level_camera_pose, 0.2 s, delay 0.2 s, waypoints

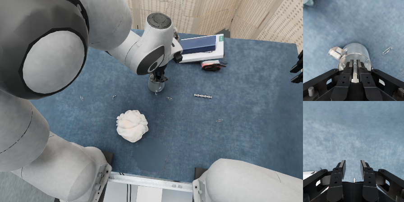R 464 546 305, -1 100 0, -18 -1 -98, 30. L 22 743 399, 0 100 0, 48 0 -87, 7. Camera 815, 0 93 36, 100 0 0
R616637326499600500482499402030 L505686350500600500548500413007

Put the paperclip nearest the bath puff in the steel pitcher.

R616637326499600499481499402030 L506683350500600500549500413012
